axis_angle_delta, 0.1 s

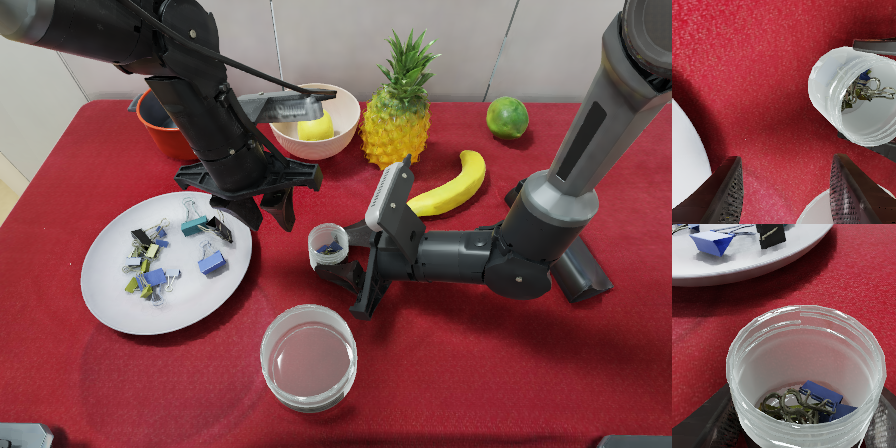R 266 -8 26, 30 85 -44, 94 -34 -1, 51. L 268 63 97, -1 -23 -97, -21 -95 23, 37. Camera -2 -22 458, 59 2 -81, 2 -100 -1

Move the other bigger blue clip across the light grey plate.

right position: 0.0 0.0 0.0; rotation: -0.12 -0.95 0.29 0.1; gripper: 4.7
left position: -0.9 4.5 -0.3; rotation: 0.70 0.00 -0.71 7.5; gripper: 3.7
